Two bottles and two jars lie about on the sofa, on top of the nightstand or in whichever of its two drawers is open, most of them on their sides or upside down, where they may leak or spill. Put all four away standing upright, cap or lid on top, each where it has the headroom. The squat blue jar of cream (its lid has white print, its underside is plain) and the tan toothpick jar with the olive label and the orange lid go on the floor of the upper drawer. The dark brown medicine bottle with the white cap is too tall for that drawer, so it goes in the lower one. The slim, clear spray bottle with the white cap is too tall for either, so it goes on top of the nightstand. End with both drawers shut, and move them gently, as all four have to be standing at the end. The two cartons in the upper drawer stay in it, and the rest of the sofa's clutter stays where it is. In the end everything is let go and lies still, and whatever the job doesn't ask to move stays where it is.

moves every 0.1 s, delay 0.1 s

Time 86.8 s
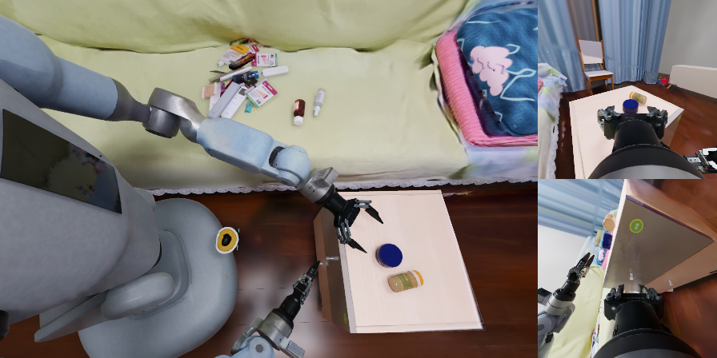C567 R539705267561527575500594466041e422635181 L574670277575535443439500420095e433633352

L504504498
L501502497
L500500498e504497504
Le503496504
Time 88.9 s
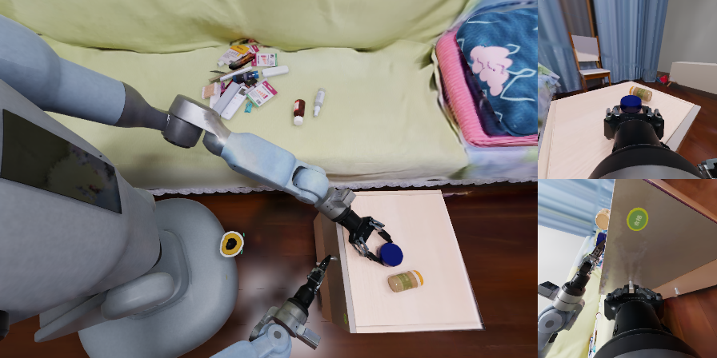C567 R549709273560527575500594466013e433639187 L586683268574534442438501421064e449628341

L499499498500501500460
R496499500 L500493498
R491499500 L500486498
R483500499 L501472498496499504490
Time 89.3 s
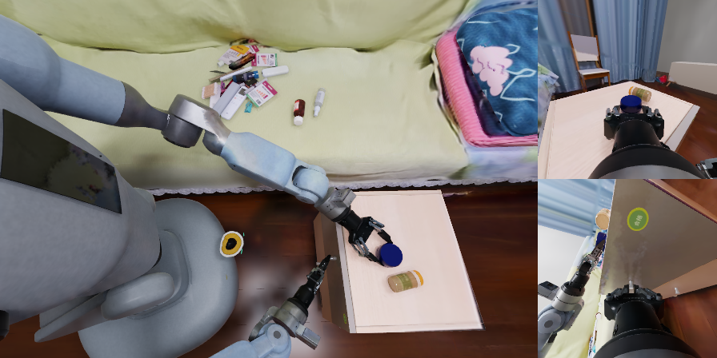C567 R548709273560527575500594466013e431639186 L585681268573535442438500422064e449628343

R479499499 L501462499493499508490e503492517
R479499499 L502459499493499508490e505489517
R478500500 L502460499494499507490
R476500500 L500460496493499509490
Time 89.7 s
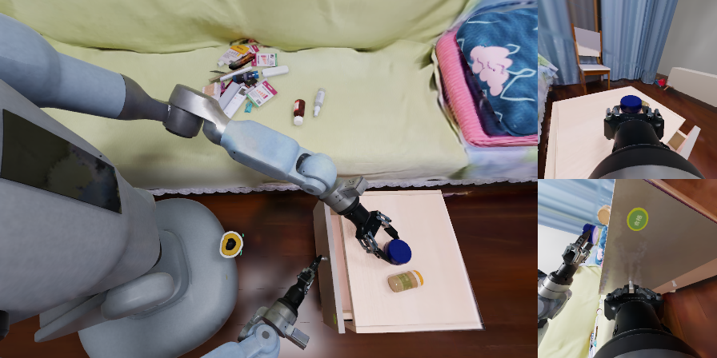C567 R540709273560527575500594466013e426638185 L585668268570539440441485421064e450625347

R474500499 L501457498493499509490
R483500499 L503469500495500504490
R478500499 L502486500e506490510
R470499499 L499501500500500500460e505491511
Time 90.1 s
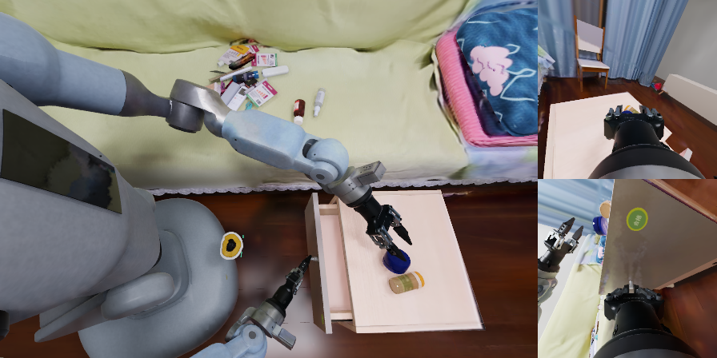C567 R533709273560527575500594466013e419635183 L585657267567540437443474422031e451623349

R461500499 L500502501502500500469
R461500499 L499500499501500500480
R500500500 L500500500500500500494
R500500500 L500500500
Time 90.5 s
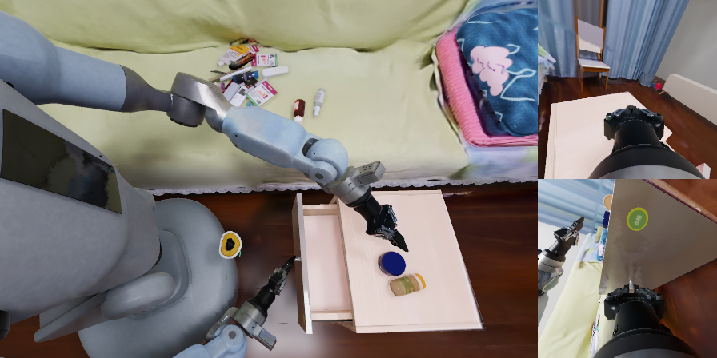C567 R521709273560527575500594466013e413633181 L585657268567541438443475422000e452621352

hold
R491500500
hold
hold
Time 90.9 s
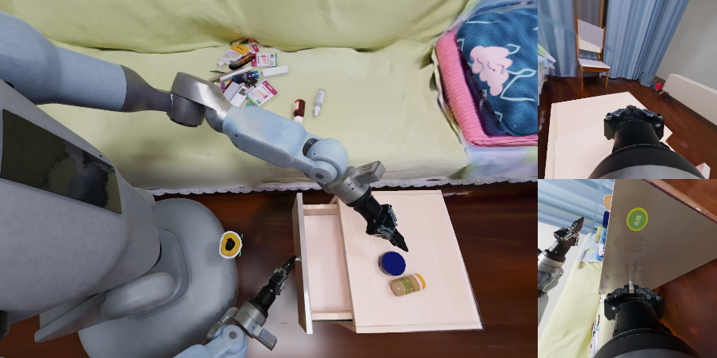C567 R522709273560527575500594466013e413632181 L585658268567541438443475422000e452621352

hold
R496500500 L496494501503502500540
R493500500 L492489502506504500540
R483500500 L489498504508505498540
R476500499 L486512504509506496540e499489518
R470500499 L484525504510506496540e498490517
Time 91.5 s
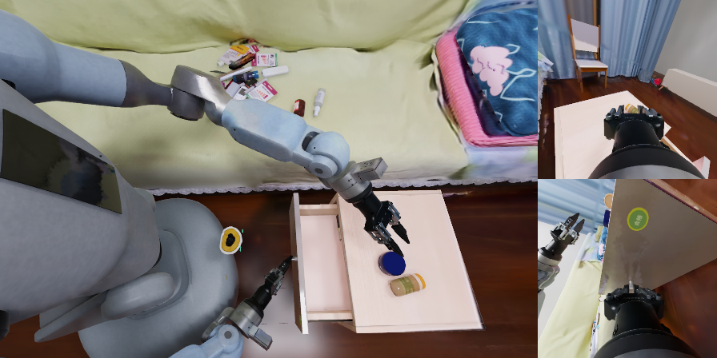C567 R516709272560527575500594466013e409631181 L581658269564545438438484423050e452618356

R468500499 L486526504511505496539
R467500499e486488490 L492521500509504496524
R467500499e488487490 L496518497506503497511
R469500500 L499513498504502498500
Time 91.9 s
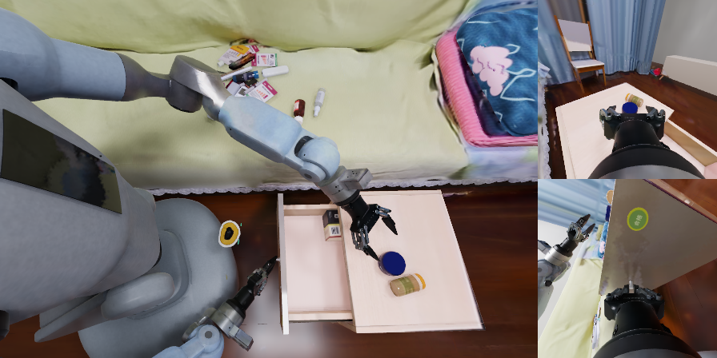C567 R504709272561527575500594466013e403627178 L578666271564549441433497426090e452616359

R473500500 L499509497502502499500
R480500500 L500505497
R484500500 L501503498501501499500
R486500500 L500502497e504495501
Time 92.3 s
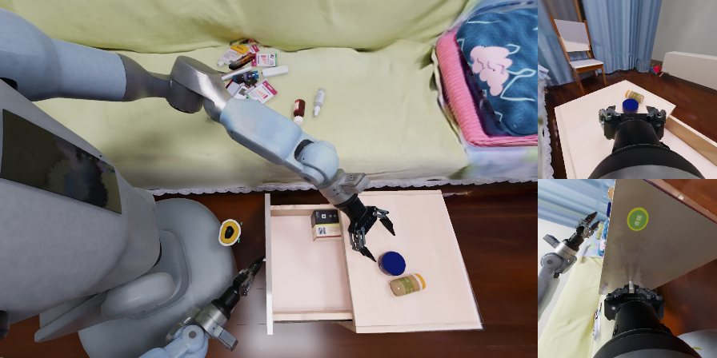C567 R495709272560527575500594466013e399623177 L578669270563550440432499427090e452616359

R487500500e500495493 L500501497e504495502
R490500500e502496492 L500501499
R492500500 L500502501
R493500500
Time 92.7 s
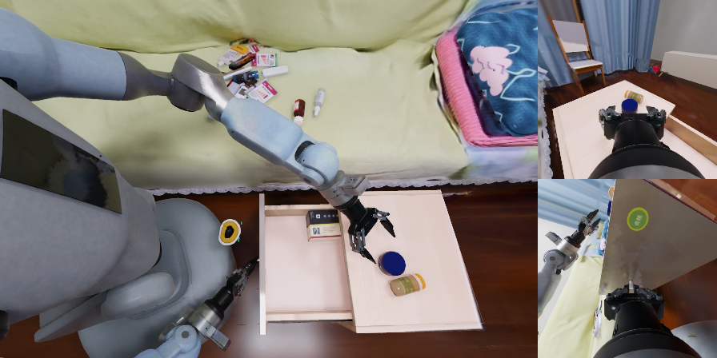C567 R491709272561527575500594466013e399622175 L578669269563550440431499427090e453615359

R493500500
R493500500
R493500500
R495500500500500500528
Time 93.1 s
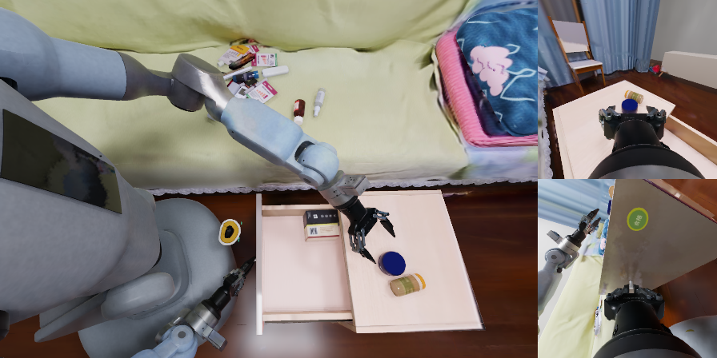C567 R489709272560527575500594466013e398621175 L578669269563550440431499427090e453615359

R497500500500500500528e504499496 Le502496502
R499500500500500500524e505500496 Le502496502
R501500501500500500508
R502499501
